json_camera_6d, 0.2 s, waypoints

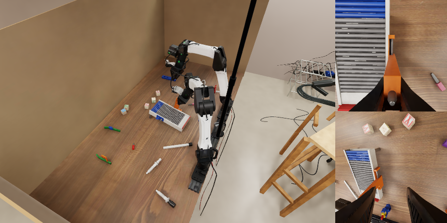R 50 -239 1392, -28 81 52, 48 -34 81, 46. L 84 -62 1345, -37 48 80, 49 -63 61, 14. Camera 1046, 0 -70 -72
{"right": {"position": [0.050, -0.239, 1.392], "rotation": [-0.830, -0.477, 0.290, 0.480, -0.345, 0.806], "gripper": 0.046}, "left": {"position": [0.084, -0.062, 1.345], "rotation": [-0.792, -0.610, 0.000, 0.485, -0.630, 0.606], "gripper": 0.014}}

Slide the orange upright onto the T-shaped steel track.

{"right": {"position": [0.051, -0.239, 1.392], "rotation": [-0.829, -0.477, 0.291, 0.480, -0.341, 0.808], "gripper": 0.047}, "left": {"position": [0.076, -0.067, 1.347], "rotation": [-0.792, -0.611, -0.004, 0.483, -0.631, 0.607], "gripper": 0.000}}
